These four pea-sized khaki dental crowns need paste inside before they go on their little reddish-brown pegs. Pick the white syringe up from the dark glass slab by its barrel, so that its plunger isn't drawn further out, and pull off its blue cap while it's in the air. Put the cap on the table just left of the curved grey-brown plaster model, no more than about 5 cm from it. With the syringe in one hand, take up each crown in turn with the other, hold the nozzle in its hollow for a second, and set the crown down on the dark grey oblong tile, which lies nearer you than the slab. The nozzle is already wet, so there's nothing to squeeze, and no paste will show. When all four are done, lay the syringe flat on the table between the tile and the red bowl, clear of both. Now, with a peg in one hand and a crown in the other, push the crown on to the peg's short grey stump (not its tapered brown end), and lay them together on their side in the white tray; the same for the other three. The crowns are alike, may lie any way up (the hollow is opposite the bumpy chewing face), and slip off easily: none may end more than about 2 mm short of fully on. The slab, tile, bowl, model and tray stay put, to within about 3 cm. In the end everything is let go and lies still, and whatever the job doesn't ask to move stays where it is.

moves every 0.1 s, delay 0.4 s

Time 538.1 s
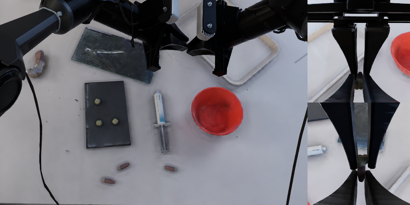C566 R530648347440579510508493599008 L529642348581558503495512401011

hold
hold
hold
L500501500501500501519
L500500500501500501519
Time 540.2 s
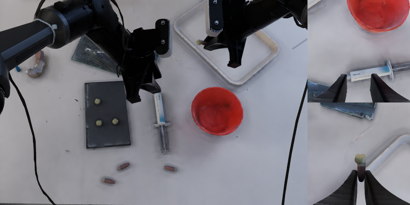C566 R543655355456589510503490599008 L514653328552585489494490401028

R547513514499502485493 L478504485503497516500
R548513514500502484493 L477503486504497516500
R546511513500503485493 L478502487505497515500
R542511511500503486493 L475502489507497516500
R538511510499503487493 L472501490509496518500
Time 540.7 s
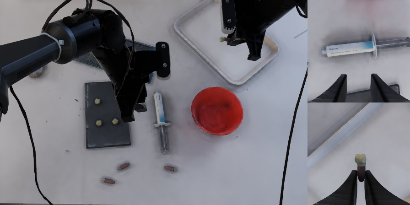C566 R560661363477597511501489599008 L506658319529595488499488401028

R524515506499502491493 L476503493509497515500
R512518503499502495493 L482505496507498511500
R503520501 L491509499505499505500
R499519500 L497511501504499501500
R498518500500500500493 L500511502503500499500
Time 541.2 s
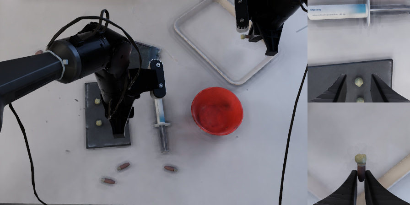C566 R574665368493599512501488599008 L496661314505600496506496400028

R499513499 L500508501
R500509499 L500508500
R500506499 L500508500
R500505499 L500509500
R500505499 L501510500
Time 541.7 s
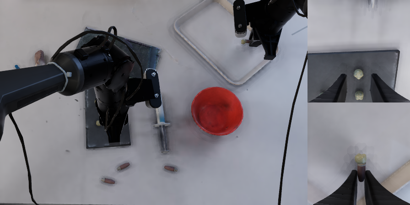C566 R575670368495599511503490599008 L494665313500600500507500400028

R500504499 L501510500
R500503500 L501508500
L500505500
L500502500
hold
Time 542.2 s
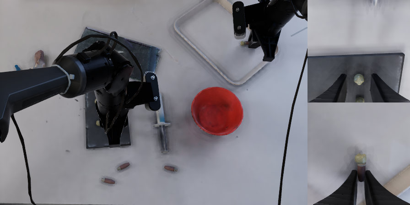C566 R575671367495599511503490599008 L494668313500600500507500400028

hold
R499500500
R497501500
R496501500
R495501500
R497501499499500499514 L501500500500501500479
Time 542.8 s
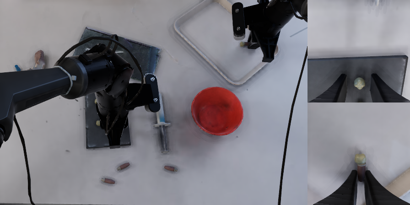C566 R575672367495599510503490599008 L494669313500600500507500400028

R499501499499501499510 L501500500500500500479
R500501499499501500507 L500500500500500500491
L500500500500500500494
L500500500500500500494
L500500500500500500494
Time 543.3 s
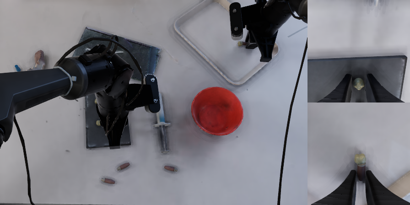C566 R573672368495599511502489599018 L494669313501600500507500400015

R501486497 L499487500
R501472496 L499474501
R488469488499501500506 L497471511499497495490
R476467483500501500506 L496473521498494490490
R472473482 L495479525498493488490
R468482477499501501500 L495483526499492487490
R467488475 L497484527499493486490
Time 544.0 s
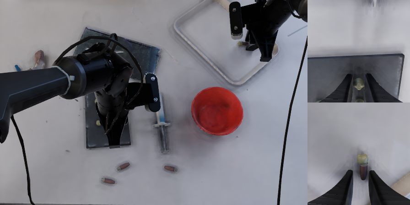C566 R573670366495599509503491600019 L494666313501600500507500400015

R465490474499503501500 L497484529500493485490
R473491482 L499486524501495488490
R473491482 L499487524502495488490
R471491480501502501500 L499487528503494487490
R468491477 L498486532504494485490
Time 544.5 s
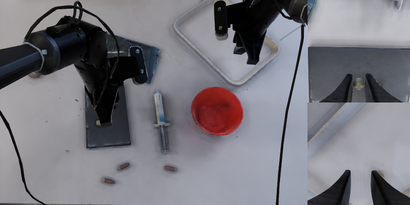C566 R561663358494600507504494600023 L490661322515599498515496401015

R474491483 L498488528503495488490
R473492481501502501500 L498489528504495489490
R472492479 L497489530504495488490
R469492475501503501500 L496488533506494486490
R475492481 L497489528505495489490
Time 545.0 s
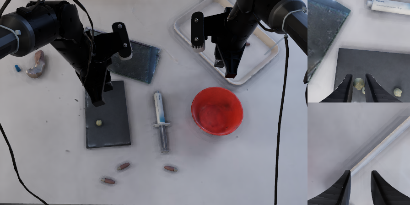C566 R548662348495600504507497600023 L488657332531595502521495402015

R475492479501502501500 L498490524505496491490
R474493477 L499491521504497492490
R471493473501502500500 L498491522504497492490
R476493479 L498492519504497493490
R477493478501502501500 L499493513503497495490
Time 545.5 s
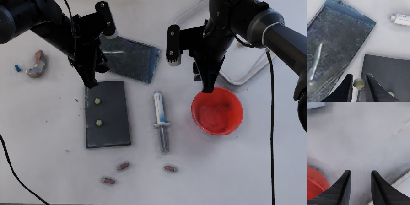C566 R537662339495600502509498600023 L486655341544589509526497404015

R476493475 L501494508502498497490
R473494471501503501500 L501495506
R478494477 L501496505
R478494476 L501496505
R477494474501502501500 L501496504
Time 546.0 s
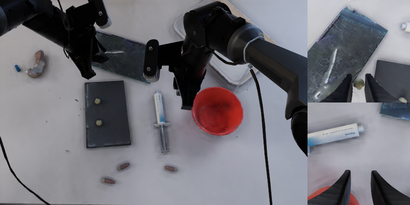C566 R526662328496600500511500599023 L485653346550586513528498404015

R475494470 L500497503
R479494476 L500498501
R480495475501502501500
R479495472
R476496468501503500500
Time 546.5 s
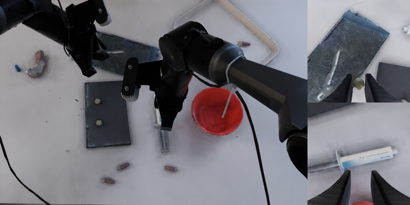C566 R517662317497600500513501599023 L486653347550585514529499404015

R481495474
R481495474
R482496471501502501500
R480497467501503500500
R483496473
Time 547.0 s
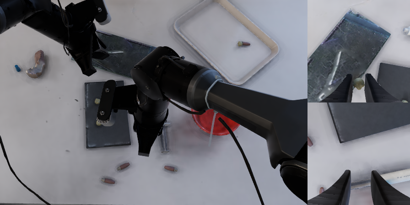C566 R508662305498600499515502599023 L486652348551585515530499405015

R483497473501502501500
R482498470501502501500
R481499467501503501500
R485499474
R487504480501502500500
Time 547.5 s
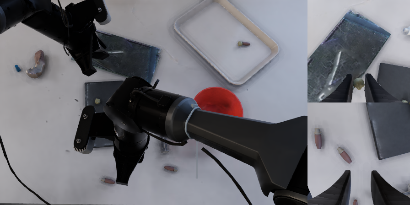C566 R500663292500600499518501598023 L486652348551585515530499405015

R489508484
R492507490
R493509495
R495511499
R497512500
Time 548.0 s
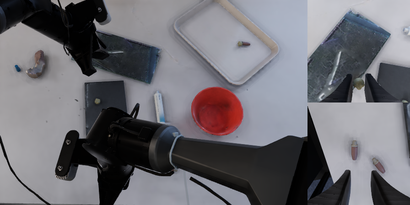C566 R494664281502600499521501598023 L486652348551585515530499405015

R499512500
R499510500
R499509501
R500509501
R500509501
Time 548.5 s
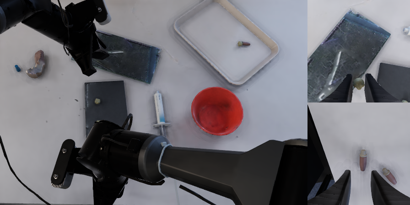C566 R492668279501600499521500598023 L486652348551585515530499405015

R500508501
R500504501
hold
hold
hold
